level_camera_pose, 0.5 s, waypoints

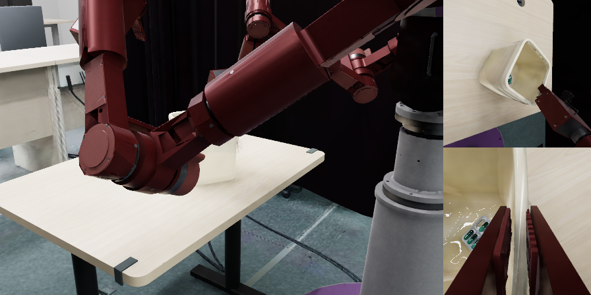R 24 318 1133, -19 82 54, 93 -3 37, 8. L -198 124 934, 7 69 72, 44 -67 59, 92. Camera 481, 0 34 94, 100 0 0
R506580533481582554593497537008 L451531483507569572544433559092

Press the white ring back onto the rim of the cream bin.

R506581533479581555593499537000 L451531484508569572545433559092
